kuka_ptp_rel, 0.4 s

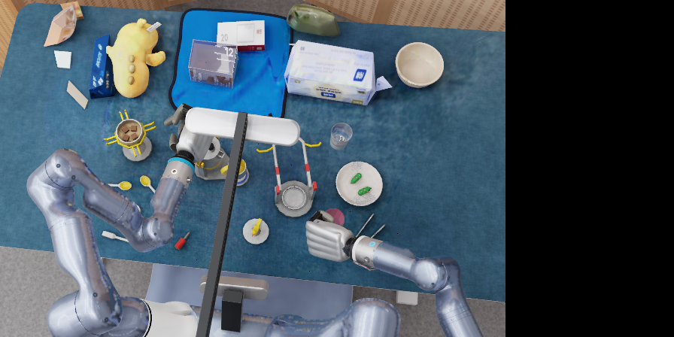R joints -9 -87 75 -121 99 50 70, 260 -198 119, 27 -30 -91, 1 95 -31, 30, tips -16 99 118, -32 127 137, -27 82 75, -44 82 67, -61 88 57. L joints -67 -82 -15 -122 13 89 121, 444 174 180, 20 28 -94, 83 -56 1, 28, tips 32 94 114, 58 124 134, 54 83 87, 90 89 99, 80 91 59. Camera -82 -48 1505, 32 3 -95, 11 -99 0

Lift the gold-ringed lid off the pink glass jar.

R: PTP_REL {A1 -5.11, A2 -3.35, A3 -4.52, A4 0.44, A5 -1.99, A6 -0.16, A7 -7.94}
R: GRIP(0.0)
L: GRIP(33.7)
